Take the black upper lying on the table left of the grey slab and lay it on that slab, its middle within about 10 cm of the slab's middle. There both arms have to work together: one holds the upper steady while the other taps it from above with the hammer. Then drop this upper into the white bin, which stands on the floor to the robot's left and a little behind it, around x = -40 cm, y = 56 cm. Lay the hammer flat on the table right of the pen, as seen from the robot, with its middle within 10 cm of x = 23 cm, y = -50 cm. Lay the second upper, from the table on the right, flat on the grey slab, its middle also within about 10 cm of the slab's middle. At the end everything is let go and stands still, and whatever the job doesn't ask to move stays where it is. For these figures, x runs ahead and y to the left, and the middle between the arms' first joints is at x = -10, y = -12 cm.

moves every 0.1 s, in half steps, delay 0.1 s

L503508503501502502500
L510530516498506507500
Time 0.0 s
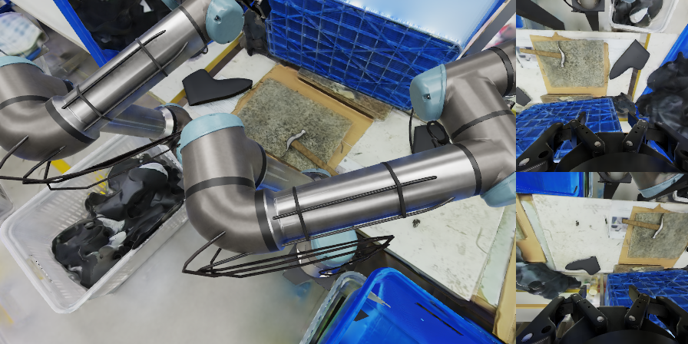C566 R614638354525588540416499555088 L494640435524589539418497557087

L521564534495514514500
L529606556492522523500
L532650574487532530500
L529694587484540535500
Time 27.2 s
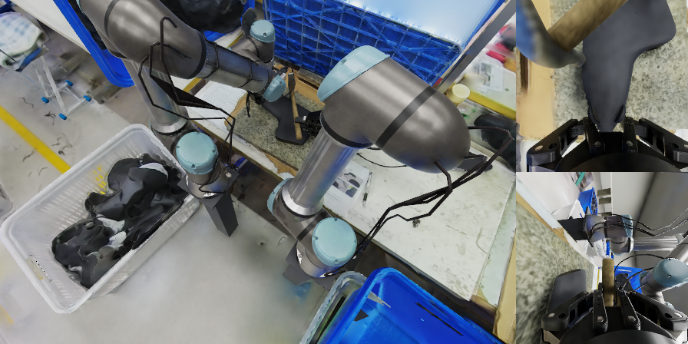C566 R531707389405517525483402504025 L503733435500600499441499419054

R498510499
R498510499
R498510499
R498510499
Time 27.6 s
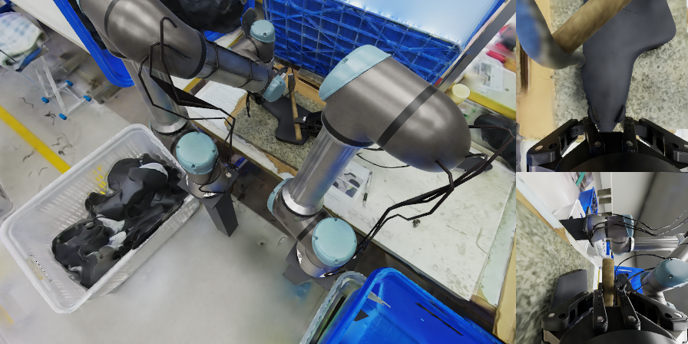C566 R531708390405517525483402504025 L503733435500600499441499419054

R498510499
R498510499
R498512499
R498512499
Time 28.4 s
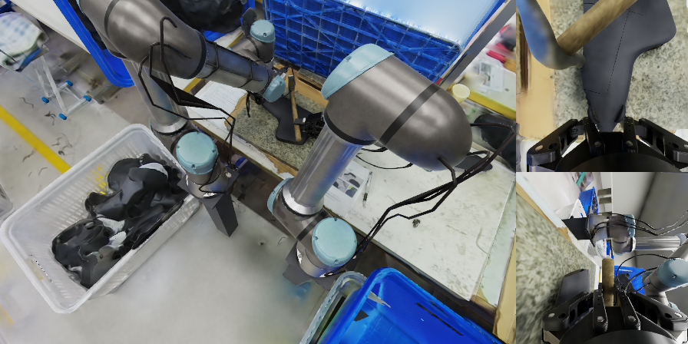C566 R531710390405517525483402504025 L503733435500600499441499419054

R497504497
hold
hold
hold
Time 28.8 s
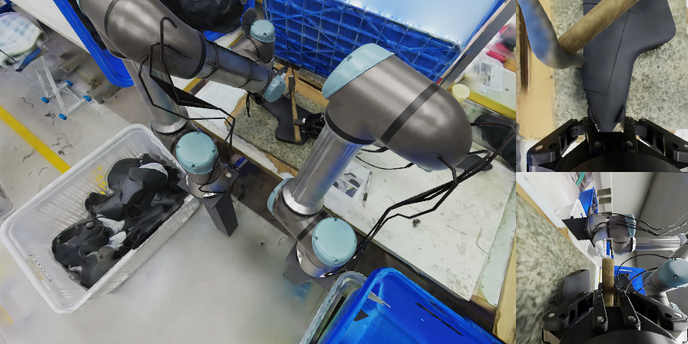C566 R531711389405517525483402504025 L503733435500600499441499419054

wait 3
R502472499
R502446499501502502490
R503442489
R507448480
R511458470
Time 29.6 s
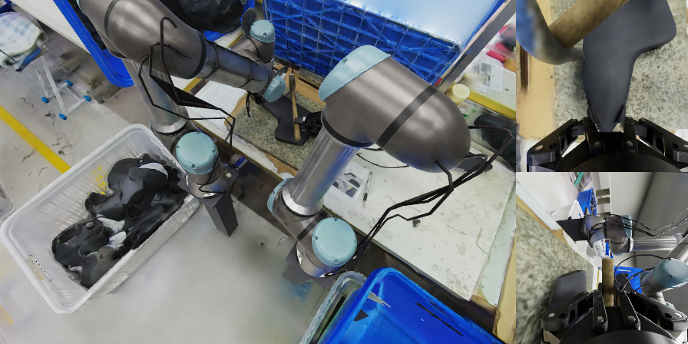C566 R531707389405517525484401505025 L503733435500600499441499419054

R511468464
R512474460
R512476460
R512480458
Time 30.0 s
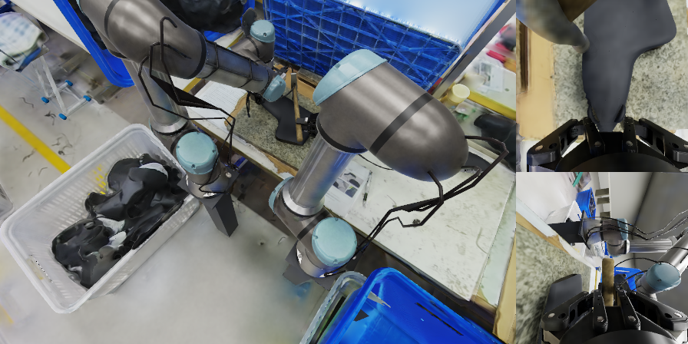C566 R532703385405516525485401505025 L503733435500600499441499419054

R512484458
R513488455
R513490455
R513490453
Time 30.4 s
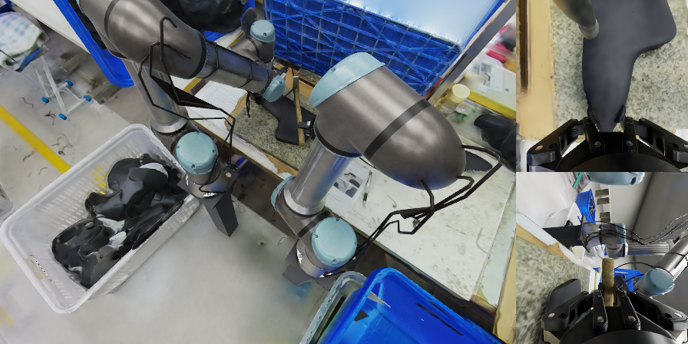C566 R533701379405516525485401505025 L503733435500600499441499419054

R513490455
R513492453
R513494453
R513494453
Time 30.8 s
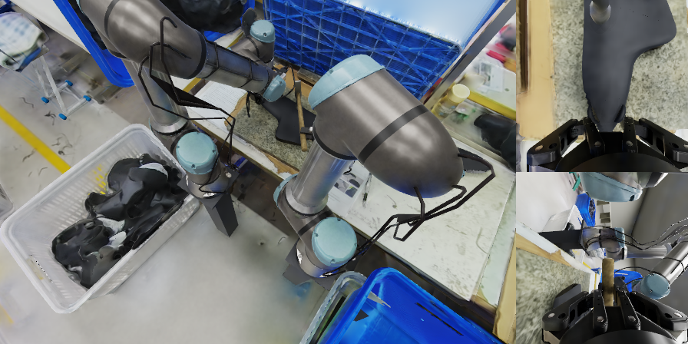C566 R535700374405516525485401505025 L503733435500600499441499419054

R513496453
R513496453
R513496455
R510508466
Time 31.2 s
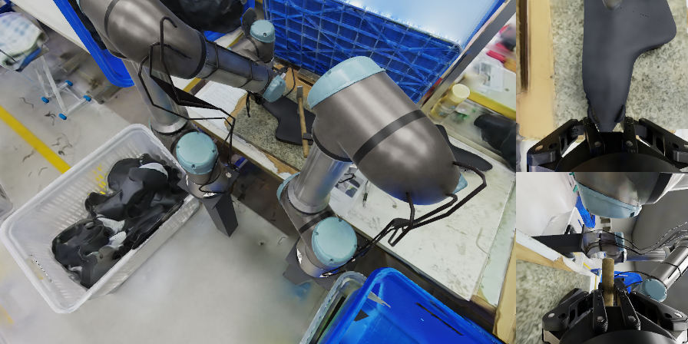C566 R536700368405516525485401505025 L503733435500600499441499419054

R507520478
R505522486
R503530495
R503534497
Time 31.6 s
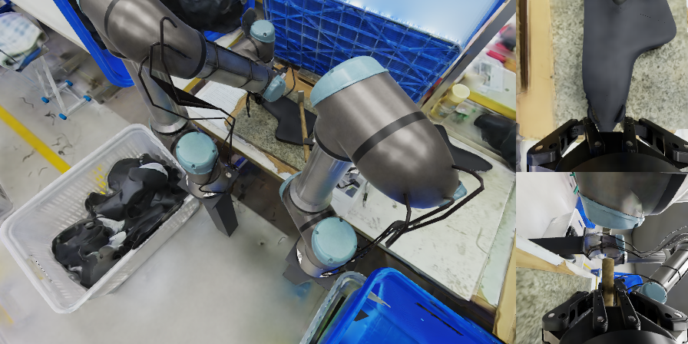C566 R537701364405516525485401505025 L503733435500600499441499419053

R502528499
R502532499
R502536501
R502530501
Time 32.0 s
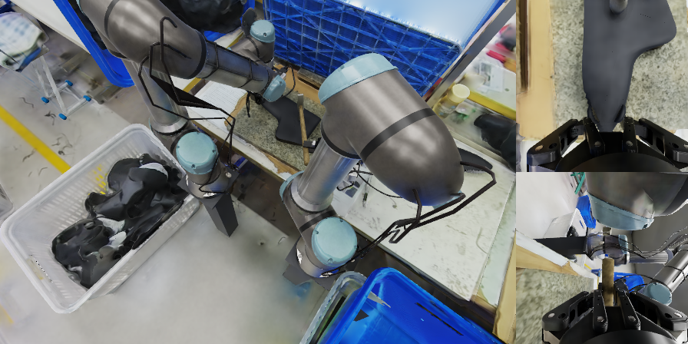C566 R537705364405516525485401505025 L503733435500600499441499419053

R502522501
R502512501
R502470501
R502430501
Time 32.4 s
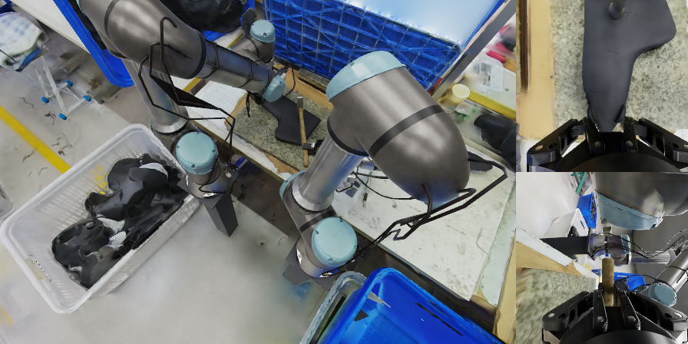C566 R537708364405516525485401505025 L503733435500600499441499419053

R502440501
R502464501
R502486501
R502510501
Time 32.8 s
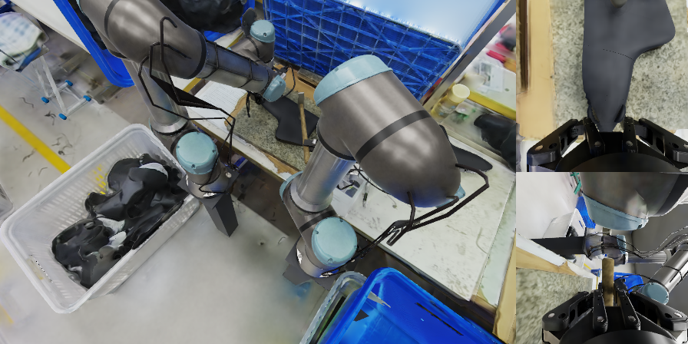C566 R537702364405516525485401505025 L503733435500600499441499419053

R502524501
R502524501
R500530500
R500534500
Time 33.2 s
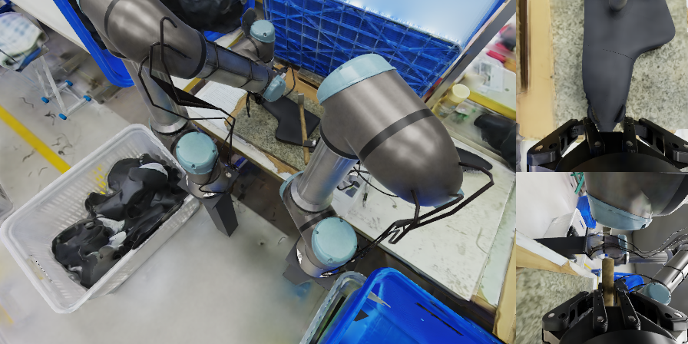C566 R537704364405516525484401505025 L503733435500600499441499419053

R500528500
R502520499
R502512501
R502468501
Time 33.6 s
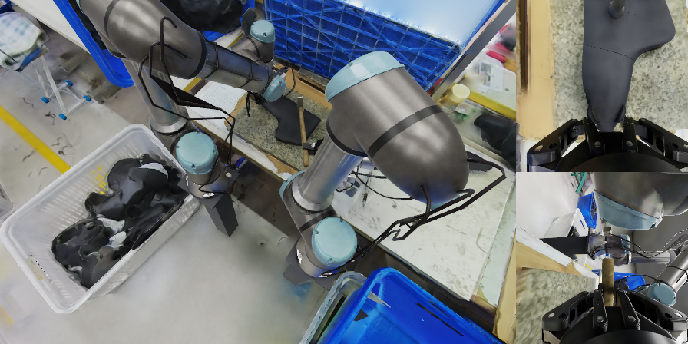C566 R537708364405516525484401505025 L503733435500600499441499419053

R502428501
R502436501
R502454501
R500482500
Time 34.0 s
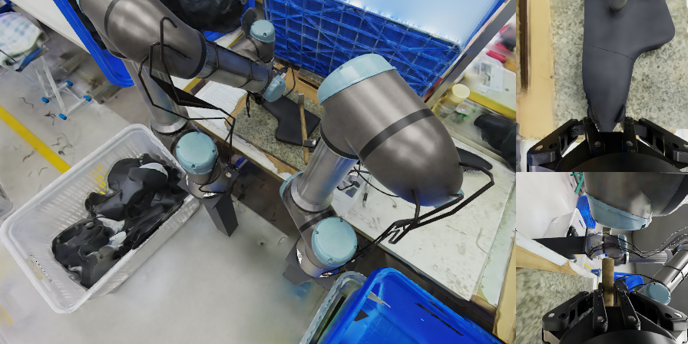C566 R537703364405516525485401505025 L503733435500600499441499419053

R500500500
R500510500
R500514500
R500516500
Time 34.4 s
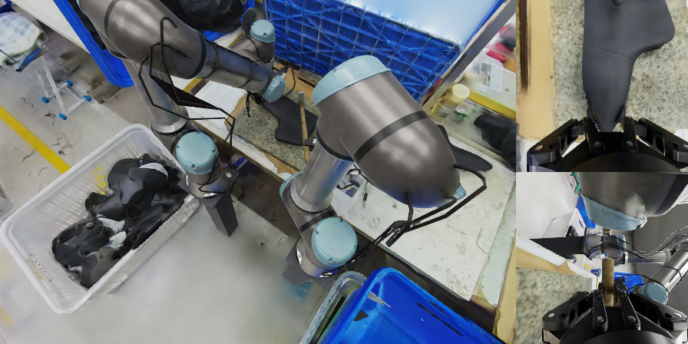C566 R537702364405516525484401505025 L503733435500600499441499419053

R502516501
R502514501
R502512501
R502510501
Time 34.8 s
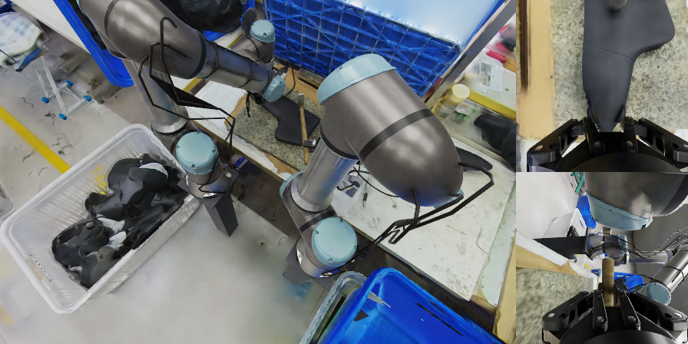C566 R537704364405516525484401505025 L503733435500600499441499419053

R500508500
R500508500
R500508500
R500508500
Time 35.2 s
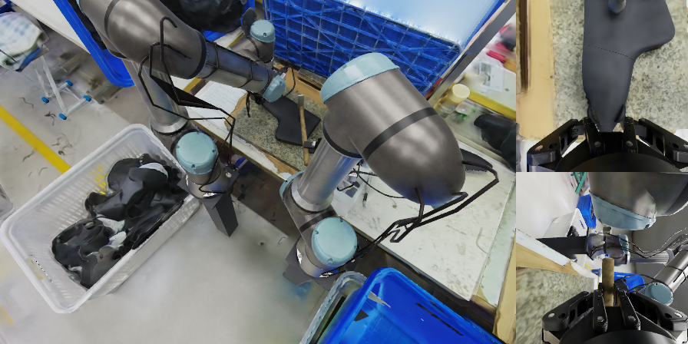C566 R537706364405516525484401505025 L503733435500600499441499419053

R500506500
R502506501
R502506501
R502506501
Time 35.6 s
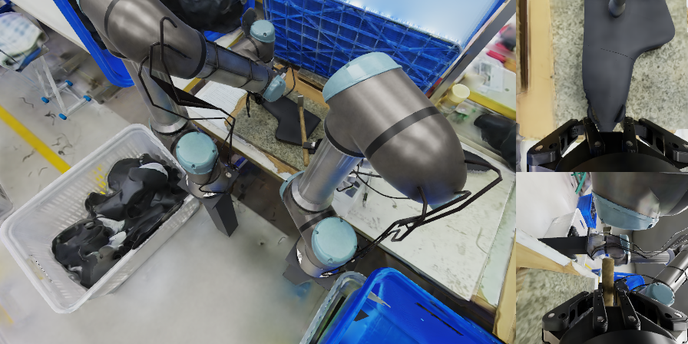C566 R537707364405516525484401505025 L503733435500600499441499419053

R500506500
R500506500
R500506500
R500506500
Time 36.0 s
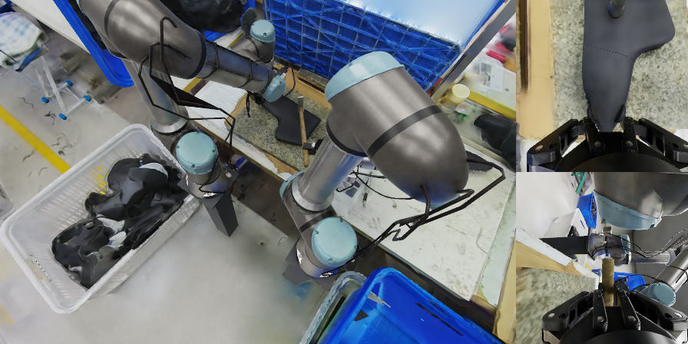C566 R537708364405516525484401505025 L503733435500600499441499419053

R501504502
R502504501
R502502501
hold
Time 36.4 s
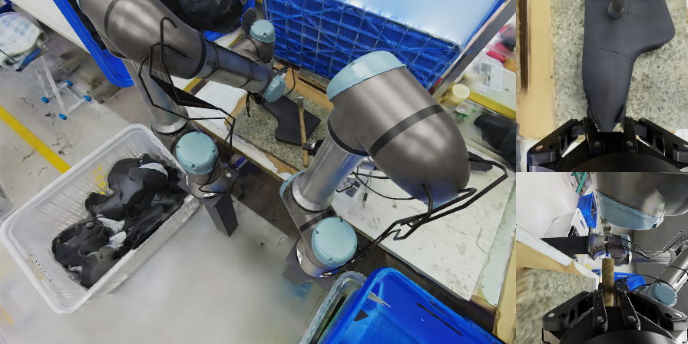C566 R537708364405516525484401505025 L503733435500600499441499419053

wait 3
R500486500501498498490
R500474500
R500470500
R521450493498500492490 L463472510500492500490
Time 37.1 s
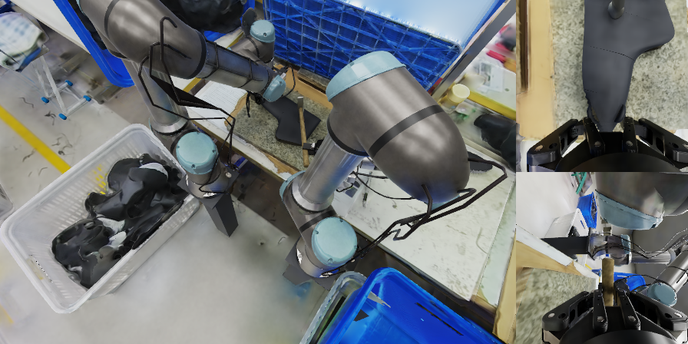C566 R537708364405516525484401504025 L503733435500600499441499419053

R542434485497502488490 L428442519500486500490
R560418478496504485490 L394414522500478500490
R572406473495504483490 L374394523500474500490
R577400470495506481490 L361384516500472500490
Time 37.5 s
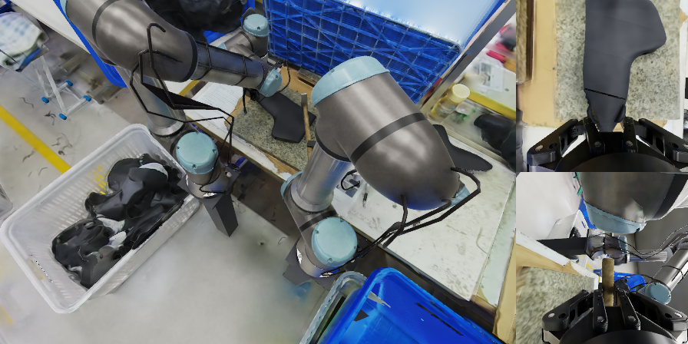C566 R541701363405520525480402506025 L496728437500600499445499416053

R559422474496504485490 L393410509500478500490
R559420474496504485490 L389406504500478500490
R561418474496504485490 L385404497500478500490
R569410472496506485490 L374394494500474500490
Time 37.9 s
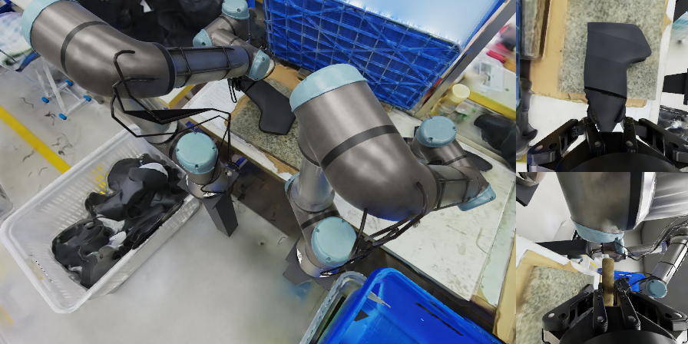C566 R549691359407527526474404508025 L481716438500600499454499411053

R574404468495506483490 L364384486502472499490
R557424475496504486490 L395408486502478499490
R559422474496504486490 L392406483502478499490
R561418474494504485490 L388404475500478500490
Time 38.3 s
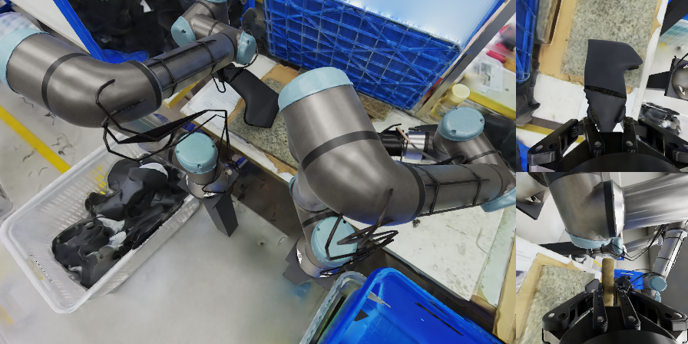C566 R557681356410533528468406510025 L467703437500600499464499407053

R569410472494506483490 L376394470501474502490
R575402470494506483490 L367386465501472502490
R558422477496504486490 L395410470501478502490
R559420474496504486490 L394408466500478500490
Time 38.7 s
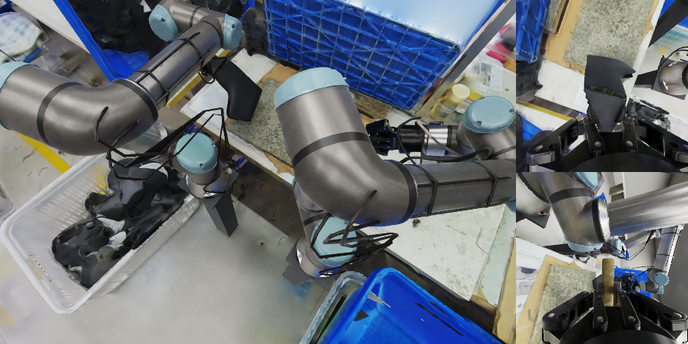C566 R565671353413540528463408513025 L453691434500600499473499404053

R561418474496504485490 L390404460500478500490
R567410470495506483490 L381396455500474500490
R572402469495506483490 L372388447500472500490
R556422475496504486490 L400412456500478500490
